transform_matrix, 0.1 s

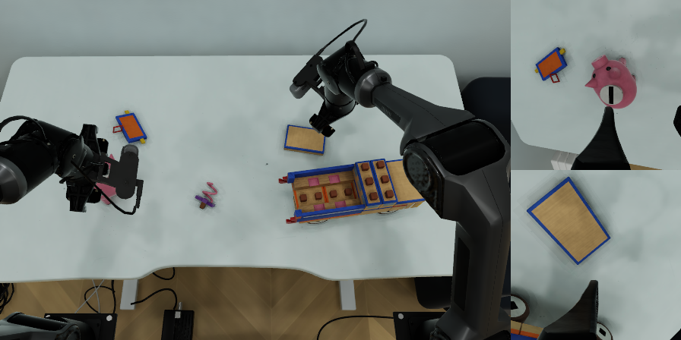R 450 -183 122, 19 -21 -96, 68 -67 29, 86. L 280 286 188, 25 6 -97, -97 8 -24, 59. Camera -3 6 854, 40 -1 -92, 0 -100 1
right matrix: 0.707 0.681 0.192 0.450 0.707 -0.674 -0.214 -0.183 -0.017 0.287 -0.958 0.122; gripper: 0.086
left matrix: -0.058 -0.968 0.245 0.280 -0.995 0.076 0.064 0.286 -0.080 -0.240 -0.967 0.188; gripper: 0.059

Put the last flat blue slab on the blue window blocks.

right matrix: 0.578 0.804 0.144 0.454 0.815 -0.559 -0.151 -0.171 -0.041 0.205 -0.978 0.119; gripper: 0.085
left matrix: -0.059 -0.968 0.245 0.280 -0.995 0.077 0.065 0.286 -0.082 -0.240 -0.967 0.188
